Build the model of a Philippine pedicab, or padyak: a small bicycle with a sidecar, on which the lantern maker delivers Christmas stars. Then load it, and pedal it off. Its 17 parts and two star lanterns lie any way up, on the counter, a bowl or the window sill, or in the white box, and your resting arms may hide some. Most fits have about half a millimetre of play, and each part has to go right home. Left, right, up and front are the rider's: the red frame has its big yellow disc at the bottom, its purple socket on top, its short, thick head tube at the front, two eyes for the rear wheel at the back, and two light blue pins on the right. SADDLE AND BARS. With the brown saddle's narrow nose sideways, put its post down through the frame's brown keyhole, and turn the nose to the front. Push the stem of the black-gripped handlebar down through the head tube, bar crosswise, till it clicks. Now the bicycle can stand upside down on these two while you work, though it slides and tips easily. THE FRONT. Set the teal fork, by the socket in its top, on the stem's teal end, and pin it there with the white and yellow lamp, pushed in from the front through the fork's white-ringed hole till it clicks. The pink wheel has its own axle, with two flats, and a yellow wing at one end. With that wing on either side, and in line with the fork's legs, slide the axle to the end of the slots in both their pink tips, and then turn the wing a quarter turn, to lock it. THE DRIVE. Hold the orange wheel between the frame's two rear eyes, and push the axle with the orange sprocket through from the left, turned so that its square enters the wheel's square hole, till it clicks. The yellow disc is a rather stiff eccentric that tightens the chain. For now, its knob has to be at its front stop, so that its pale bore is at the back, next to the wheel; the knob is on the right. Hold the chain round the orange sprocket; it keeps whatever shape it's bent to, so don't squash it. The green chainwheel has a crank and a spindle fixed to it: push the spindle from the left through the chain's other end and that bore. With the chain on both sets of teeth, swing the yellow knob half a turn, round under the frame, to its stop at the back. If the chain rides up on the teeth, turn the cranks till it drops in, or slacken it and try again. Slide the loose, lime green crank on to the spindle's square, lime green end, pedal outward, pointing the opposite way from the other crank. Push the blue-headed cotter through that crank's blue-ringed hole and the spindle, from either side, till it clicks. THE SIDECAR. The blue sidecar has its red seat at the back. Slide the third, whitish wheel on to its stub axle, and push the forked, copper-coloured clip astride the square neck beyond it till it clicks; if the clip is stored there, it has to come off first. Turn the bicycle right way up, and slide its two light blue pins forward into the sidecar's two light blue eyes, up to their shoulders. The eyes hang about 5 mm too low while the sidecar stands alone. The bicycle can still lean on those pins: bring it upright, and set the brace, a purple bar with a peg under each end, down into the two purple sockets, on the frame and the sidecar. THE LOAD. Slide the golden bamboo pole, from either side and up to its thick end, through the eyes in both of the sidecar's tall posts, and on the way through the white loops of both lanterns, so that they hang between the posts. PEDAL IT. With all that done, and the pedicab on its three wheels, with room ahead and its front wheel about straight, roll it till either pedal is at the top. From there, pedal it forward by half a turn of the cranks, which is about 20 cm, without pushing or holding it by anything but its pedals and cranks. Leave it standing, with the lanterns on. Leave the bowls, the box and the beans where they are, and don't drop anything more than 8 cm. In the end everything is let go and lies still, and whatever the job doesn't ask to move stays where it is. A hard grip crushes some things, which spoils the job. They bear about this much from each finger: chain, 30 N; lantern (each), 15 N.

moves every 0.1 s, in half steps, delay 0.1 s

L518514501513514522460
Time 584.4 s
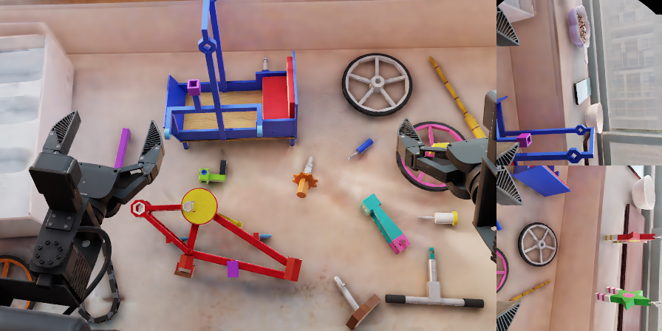C571 R557677329491559580599500512108e579667211 L444673333515525596599502484108e423666189

L536530500526528542460
L548554491525536550460
L544554491524536552460e422474522
L540548492526536553460e430476534
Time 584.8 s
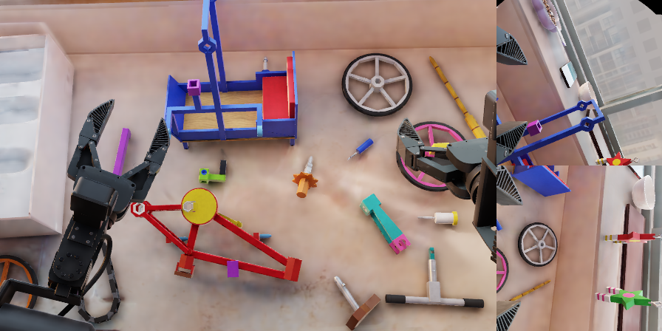C571 R557677329491559580599500512108e579667211 L451678333528513595588535469067e412663189

L540544492527536551468
L541546496527534551481
L541544498529534551493
L548542505529536551500
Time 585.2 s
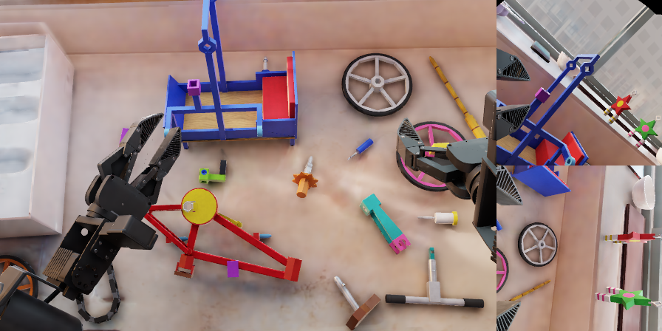C571 R557677329491559580599500512108e579667211 L460686332548508587558572461031e401659199

L551544512528536553500
L561542522531534551500
L568542529531534549500
L567530539519524533500
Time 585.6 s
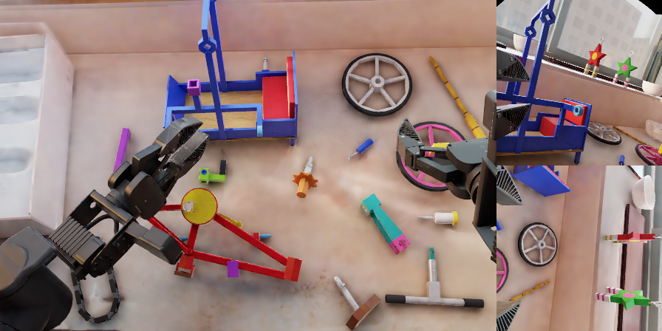C571 R557677329491559580599500512108e579667211 L473697334567514573509596473030e399658215

L559518548511514518500
L536506528505506507500
L511498510
hold
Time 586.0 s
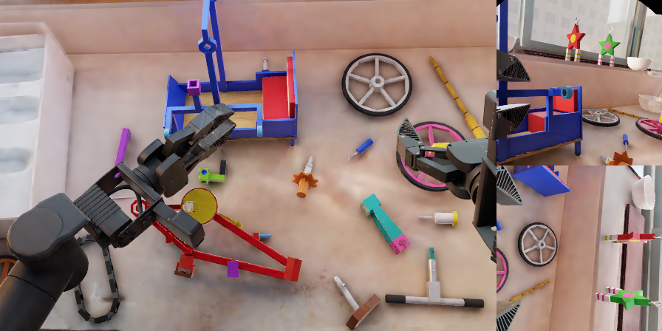C571 R557677329491559580599500512108e579667211 L480700340570516569501597477030e403660225

hold
hold
L511502508
L518504515
L518504517
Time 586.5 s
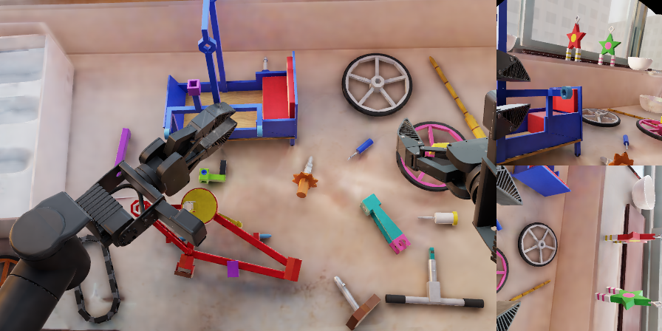C571 R557677329491559580599500512108e579667211 L482700342570516569501597477030e404660225

L509504509
L507504507
L509504509
L510502512
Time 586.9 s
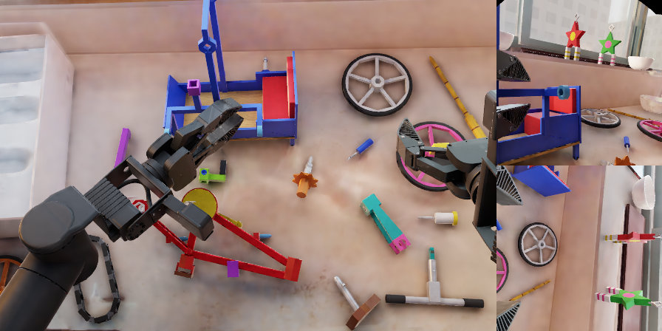C571 R557677329491559580599500512108e579667211 L484700343570516569501597477030e406661227

L510504512
L510504512
L507502507
L504500503500502500469
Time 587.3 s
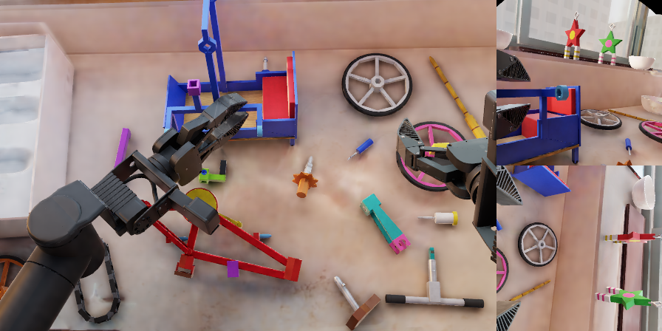C571 R557677329491559580599500512108e579667211 L486701346570516569501597477030e408661230

L500502500500502500469
L500502500500500500480
L500500500500500500491
L500500500500500500490
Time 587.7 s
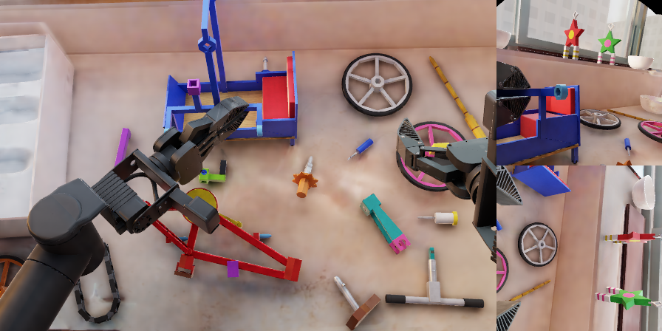C571 R557677329491559580599500512108e580667211 L486701346571516569501597477010e408661230

L500500500500500500490
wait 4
R481528521495484509460 L500476500
R459556540491466517460 L500452500
R455580554482464511460 L495430477514510502490
R450594559473466506460 L493422454527522506490
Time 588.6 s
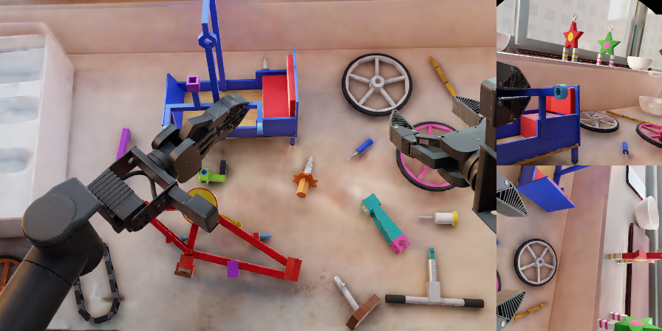C571 R551684335473562574596509527080e586663216 L486696344572516568500597477010e405660229

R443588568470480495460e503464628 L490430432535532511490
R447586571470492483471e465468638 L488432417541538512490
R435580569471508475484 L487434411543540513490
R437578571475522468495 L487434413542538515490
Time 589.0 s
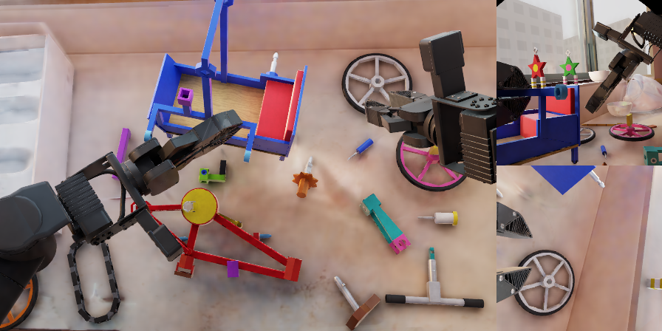C571 R542705347472578556594510533036e585657238 L485682329585507552489599504010e393652227

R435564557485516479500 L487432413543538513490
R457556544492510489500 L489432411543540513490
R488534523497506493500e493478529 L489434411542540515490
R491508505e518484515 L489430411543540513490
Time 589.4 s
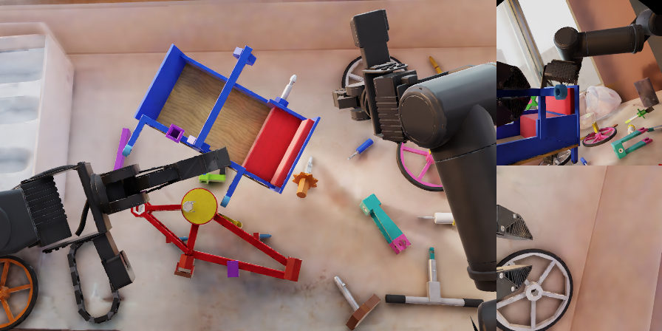C571 R532718357488586549598500522033e566655254 L482670310596504526485591538010e383641225

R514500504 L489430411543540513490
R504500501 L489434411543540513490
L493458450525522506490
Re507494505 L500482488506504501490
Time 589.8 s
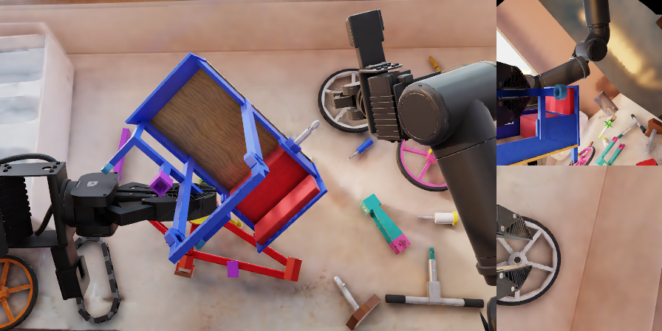C571 R532719358489586550598499522033e568653256 L480658293600509501492575565010e375630224

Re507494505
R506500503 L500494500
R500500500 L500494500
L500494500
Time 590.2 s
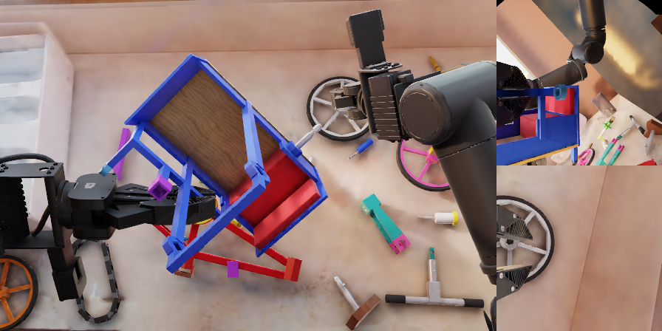C571 R533719358490586550598499522033e569652256 L480657292600510501492575566010e374628224

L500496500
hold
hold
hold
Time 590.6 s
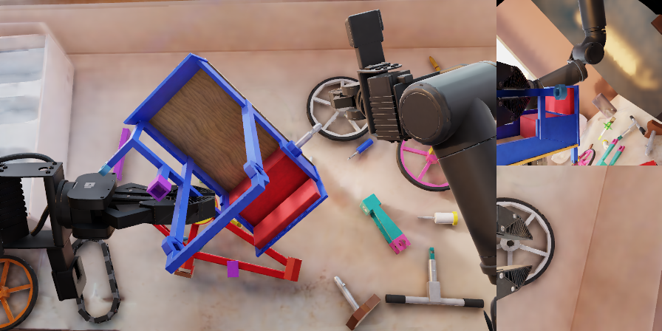C571 R532719358490586549598499522033e570652256 L480657292600510501492575566010e374628224

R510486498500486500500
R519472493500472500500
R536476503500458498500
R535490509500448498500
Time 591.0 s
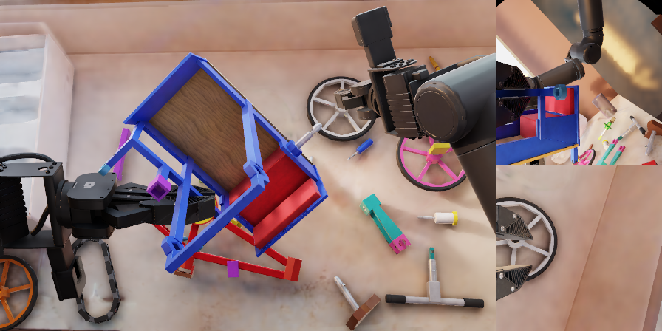C571 R534716357481586547593501536033e576648257 L480657292600509501492575566010e374628224

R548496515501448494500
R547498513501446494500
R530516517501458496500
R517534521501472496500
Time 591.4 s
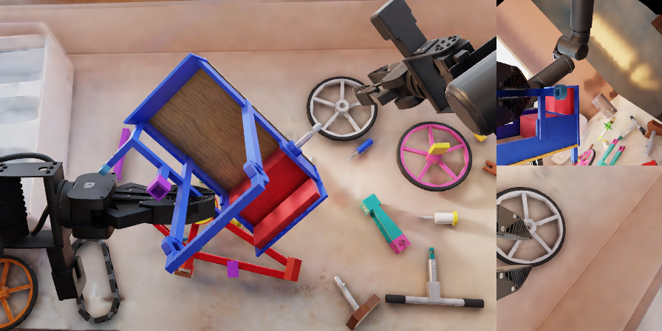C571 R540715360464586537573501569033e589636262 L480657292600509501493575566010e374628224

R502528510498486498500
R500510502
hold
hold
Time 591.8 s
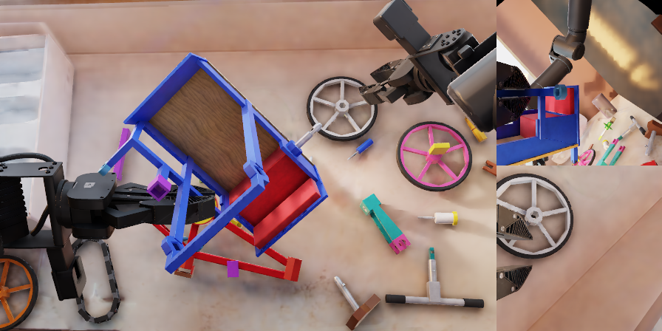C571 R541719362462586533566500575033e587634264 L480657292600509501493575566010e374628224

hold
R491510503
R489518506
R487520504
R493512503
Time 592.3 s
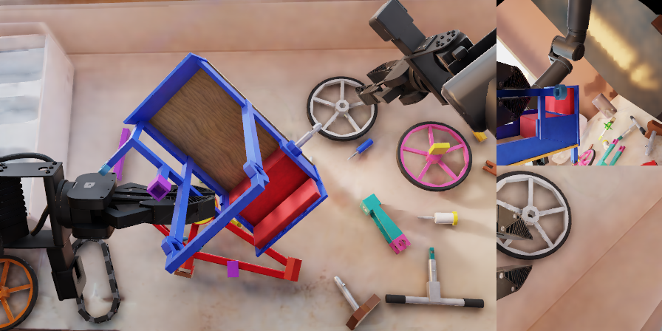C571 R540721363462586533566500575033e585635265 L480657292600509501493575566010e374628224

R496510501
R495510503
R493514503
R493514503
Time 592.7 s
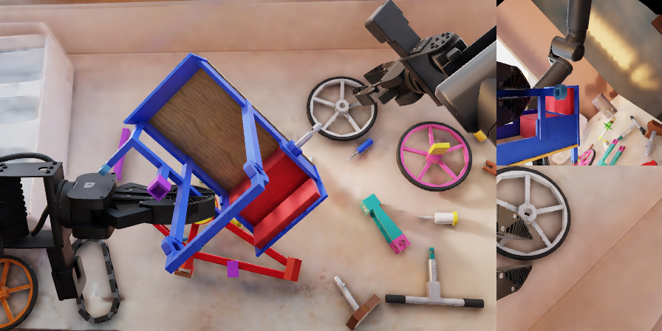C571 R539723363462586533566500575033e582635266 L480657292600509501493575566010e374628224

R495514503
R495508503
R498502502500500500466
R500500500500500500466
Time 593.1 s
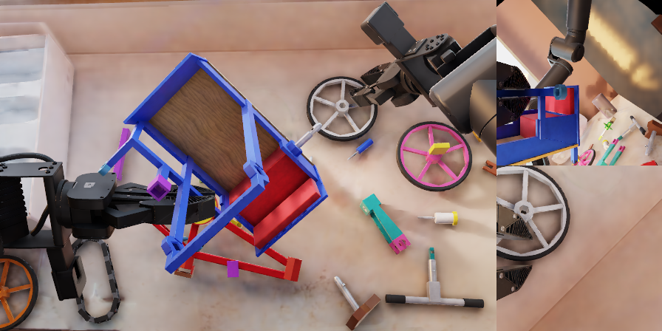C571 R538725364462586533566500575028e580636267 L480657292600509501493575566010e374628224

R500500500500500500477
R500500500500500500488
R500500500500500500488
R500500500500500500488
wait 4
R498466498
R499432496
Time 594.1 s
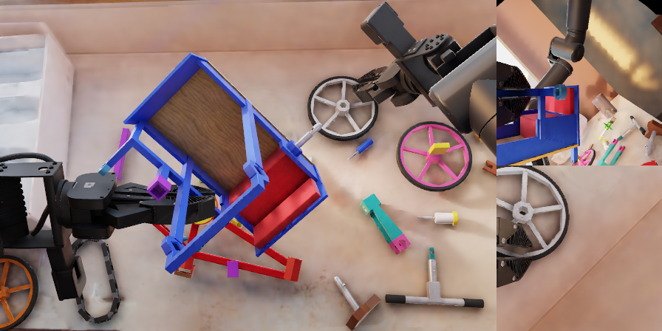C571 R538725363462587533566500575013e581635267 L480657292600509501493575566010e374628224

R494394489491500517490
R486378474483498532490
R493374469478498537490
R494376463473498542490
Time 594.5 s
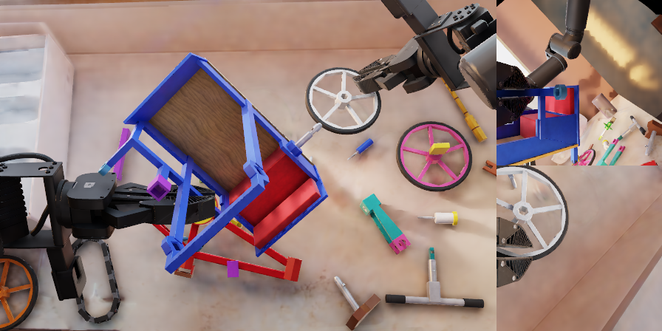C571 R535705357449583523563518575013e589629266 L480657292600509501493575566010e374628224

R494382457470498550490
R495388453468500554490
R488404444464500553490
R477412436463498555490
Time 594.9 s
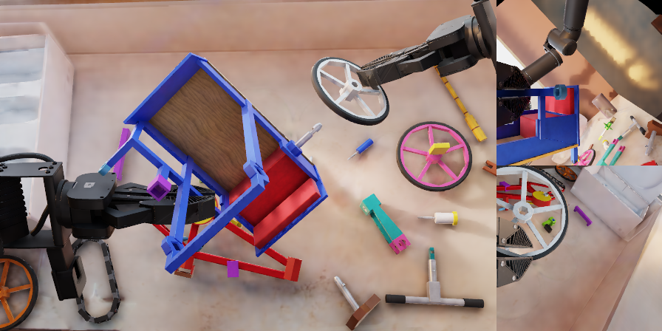C571 R531681346421561503546558567013e595624265 L480657292600509501493575566010e374628224

R463428426466498553490
R452440418466498549490
R446472427477498533490
R448496443487498518490
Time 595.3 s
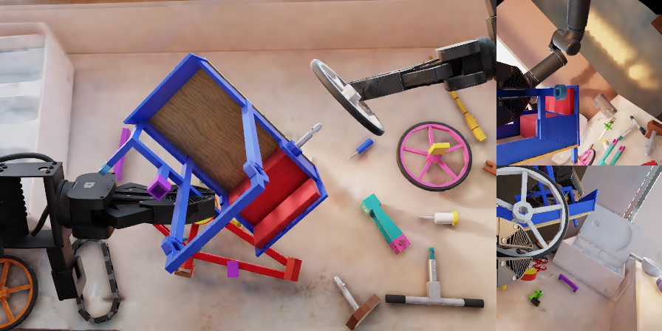C571 R522666330404527490519584550013e597626262 L480657292600509501493575566010e374628224

R471504467495500507490
R492502489
hold
hold
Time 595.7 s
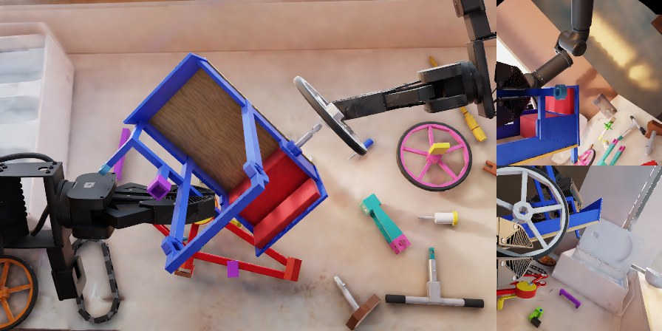C571 R517667325403522489514587547013e598631258 L480657292600509501493575566010e374628224

hold
hold
R502502500
R500504500498498502490
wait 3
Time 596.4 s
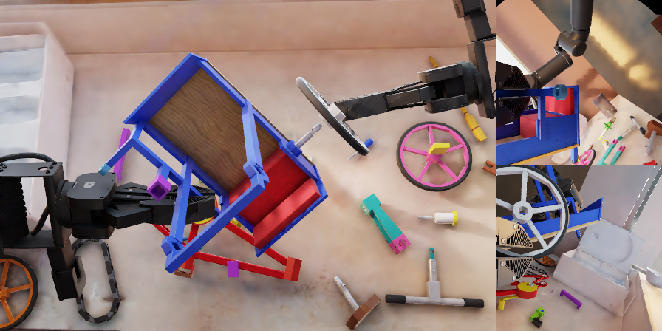C571 R517667325403521488513588546013e598631259 L480657292600509501493575566010e374628224

hold
R494500499
R492502497
R491504493
R491506493
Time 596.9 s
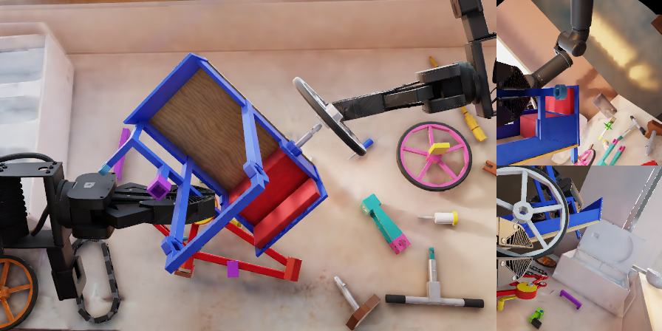C571 R516667324403521488513588546013e597631259 L480657292600509501493575566010e374628224

R491506493
R489506492
R489504492
R489506492
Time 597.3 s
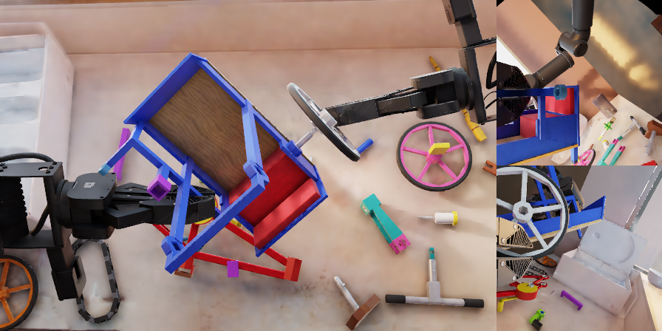C571 R514668323403521488513588546013e598632258 L480657292600509501493575566010e374628224

R489506492
R491504493
R491504493
R489506492
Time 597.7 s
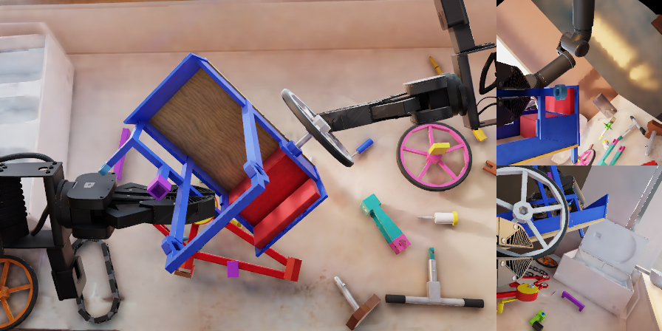C571 R512669322403521488513588546013e597634257 L480657292600509501493575566010e374628224

R491504493
R491504493
R489504492
R491504493
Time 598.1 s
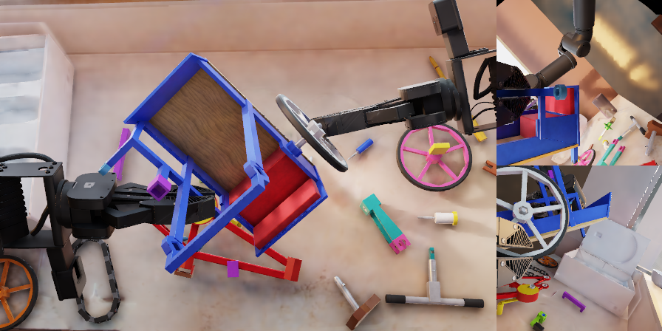C571 R511670320403521488513588546013e597635256 L480657292600509501493575566010e374628224

R491504493
R489506492
R489506492
R494502497
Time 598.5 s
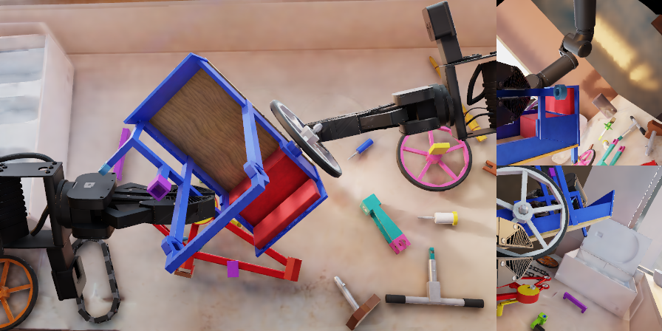C571 R509671319403521488513588546013e597636255 L480657292600509501493575566010e374628224

hold
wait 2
R500500500502500500514
R500500500500500500512
R500500498500500500510
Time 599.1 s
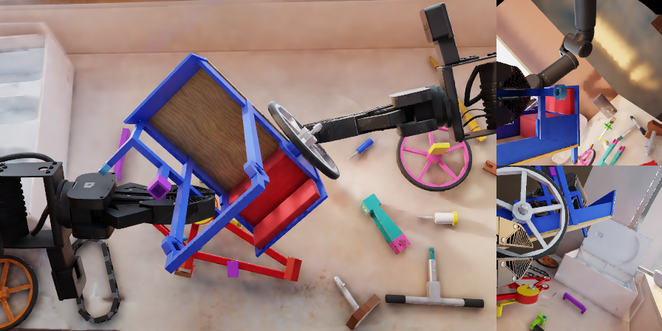C571 R508671319403521488513587547017e597636255 L480657292600509501493575566010e374628224

hold
hold
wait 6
R538496504500500498500
R575492510501500494500
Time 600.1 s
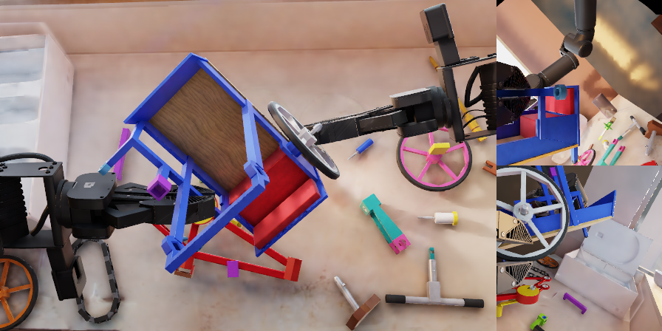C571 R511671318403521488513587547023e599634255 L480657292600509501493575566010e374628224

R606524510508494471514
R615554503515488454514
R615560501518484448510 L493492479493504491490
R615562501518484446500 L489484456486508484490
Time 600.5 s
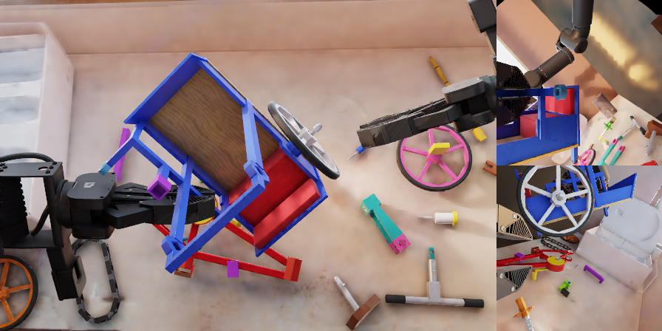C571 R531679320411544485530578554035e604627254 L480656291600508500494575566010e374628223

R613562499518484446500 L484486447483508481490
R616562497516484446500 L484486447483508481490
R616562497516484448500 L486486445483508481490
R613560499516484448500 L486484445483510481490
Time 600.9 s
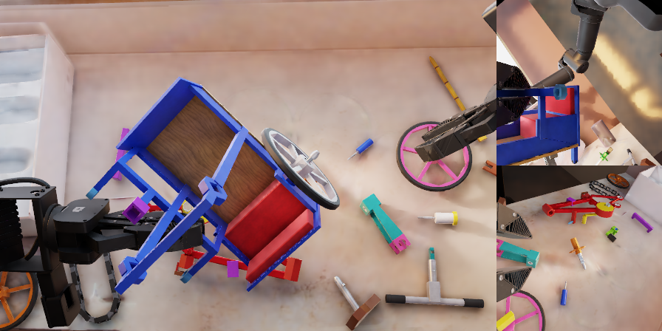C571 R559694320442580485551550570036e610619253 L477652280599492494510583555010e372624219

R616564497516486446500 L486484445483510481490
R616564497518484446500 L486484445483508481490
R616564495516484448500 L491494466488506488490
R616564494516486448500 L498502486494502497490
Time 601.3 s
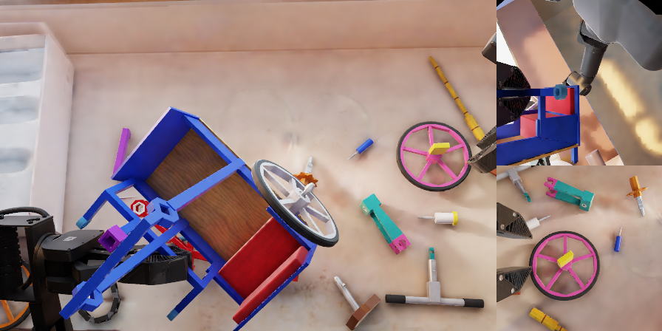C571 R584707321479598494557517581036e613618250 L474649270597479489524586546010e371622217

R580566494510490463500
R547572487503494478500
R519546493502496490500
R505518491
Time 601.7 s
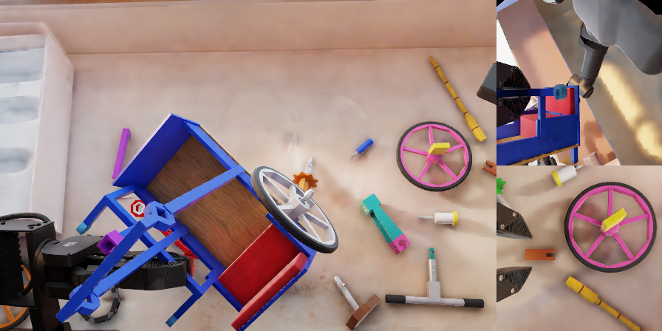C571 R596718321498600500554501584036e613619248 L474649270597479490523586545010e371622217

hold
hold
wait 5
R498514500
R498524500
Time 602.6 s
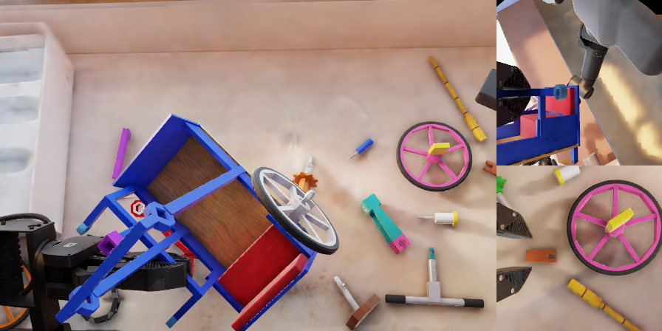C571 R597719321499600499554501584036e613620248 L474649270597479490524586545010e371621217

R498526498
R500514498
R500510500
R498512502
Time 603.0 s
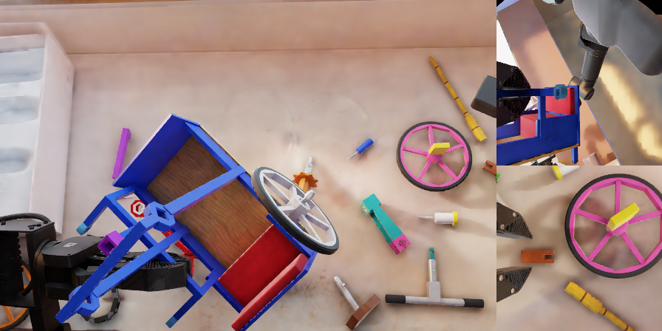C571 R597723320499600499554501584036e612622249 L474649270597479490524586545010e371621217

R498514500
R498514500
R500514500
R498510500
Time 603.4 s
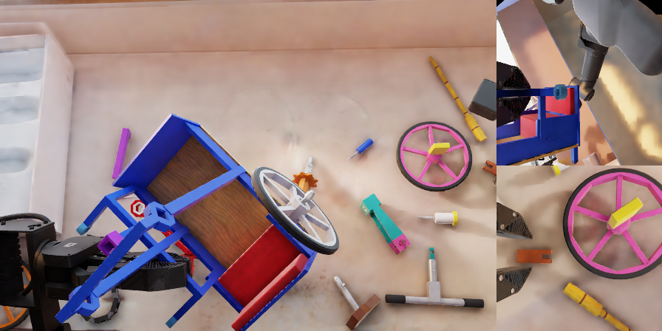C571 R597726320499600499554501584036e611623249 L474649270597479490524586545010e371621217

R498504500500502502463
R498500502500502502463
R498500502500502500473
R498500500500500500483
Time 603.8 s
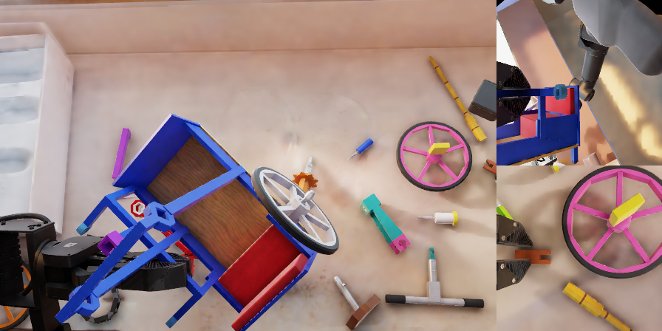C571 R597727320498600499555501584017e611624249 L474649270597479490524586545010e371621217

R498500500500500500483
R498500500500500500483
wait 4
R494462499499498504490
R488424496499496506490
R451410492500478524490
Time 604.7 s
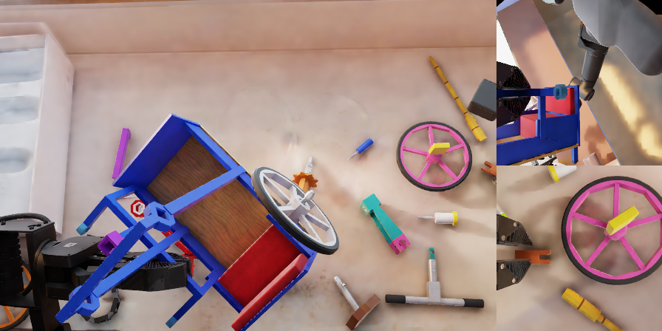C571 R595723319497600498554504584017e612622248 L474649270597479490524586545010e371621217

R407416484499460544490
R400420477499456548490
R402420477499458546490
R398422476499458546490
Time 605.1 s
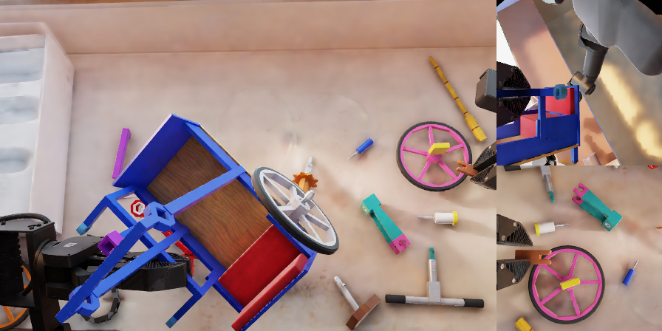C571 R572704313464593489520520596017e618615243 L474649270597479490524586545010e371621217

R398422478501456547490
R400426477501456545490
R396426476503458545490
R394426476506458543490
